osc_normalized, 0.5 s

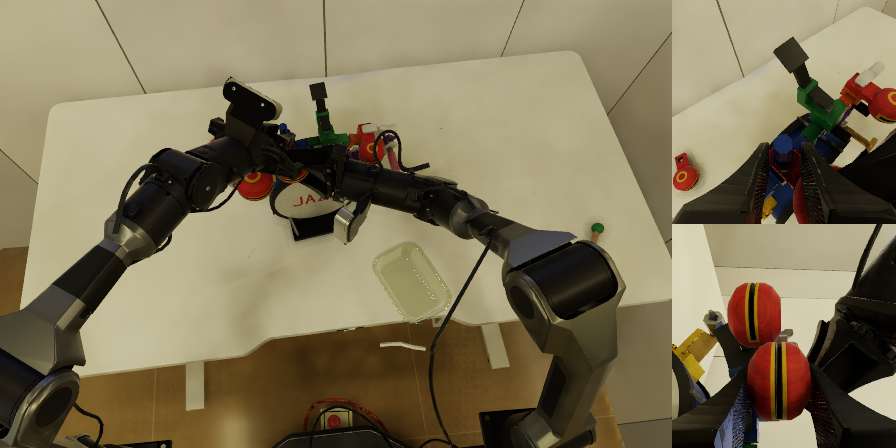R 400 21 227, 35 94 1, -4 1 100, 39. L 434 39 256, 66 -45 -60, -59 -81 -4, 23. Camera -7 -15 868, 43 -3 -90, -7 -100 -1

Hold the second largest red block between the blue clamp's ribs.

[0.000, 0.000, 0.000, 0.000, 0.000, 0.000, 1.00, 0.001, -0.002, -0.005, 0.001, -0.001, 0.002, 0.56]
